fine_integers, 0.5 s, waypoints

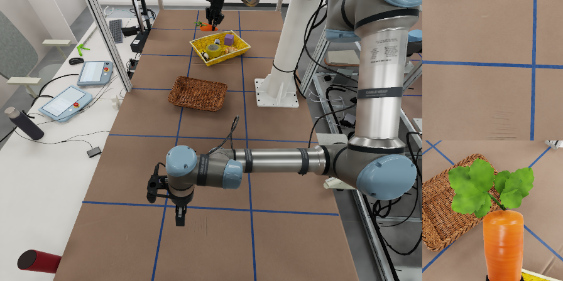R 424 -183 340, 24 23 -94, 69 -72 0, 30. L 492 879 239, 9 8 -99, 3 -100 -8, 88. Camera 374 1117 1003, 3 -58 -82, -100 -4 -1
42418,-18300,33983,-27626,-11059,-4788,3026,49187,87950,23866,-30557,-435,-1470,8783

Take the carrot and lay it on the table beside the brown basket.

42752,-17891,34305,-27584,-11193,-4865,33,49188,87950,23867,-30557,-435,-1470,8784
